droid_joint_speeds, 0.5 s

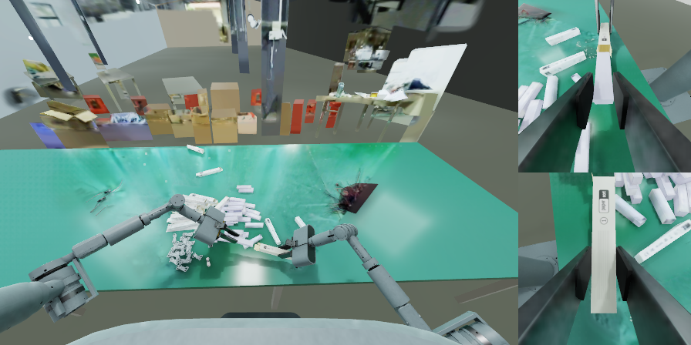R joints 120 -73 -117 -82 56 76 -57, 418 -100 89, 13 60 -79, 98 -21 0, 28. L joints -123 -67 143 -79 -87 62 78, 465 119 133, -16 -78 -61, -98 20 0, 23. Base. Camera 71 1 880, 76 0 -65, 0 -100 -1

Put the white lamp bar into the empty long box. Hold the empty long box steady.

[0.00, 0.00, 0.00, 0.00, 0.00, 0.00, 0.00, 0.70, 0.00, -0.02, 0.01, 0.00, 0.02, -0.02, 0.00, 0.76, 0.000, 0.000, 0.000]
